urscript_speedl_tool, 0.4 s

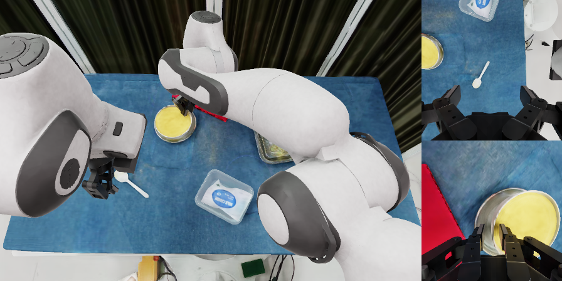R -76 779 445, -20 96 -19, -71 -27 -64, 22. L -186 530 168, 0 100 -2, -14 -2 -99, 85. Camera 842, 0 92 39, 100 0 0

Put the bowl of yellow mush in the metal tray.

speedl(in_tool([-0.001, 0.002, -0.002, 0.01, 0.00, 0.00]), a=5) # right
rq_move(255) # right
speedl(in_tool([0.000, 0.000, 0.000, 0.00, 0.00, 0.00]), a=5) # left
rq_move(0) # left
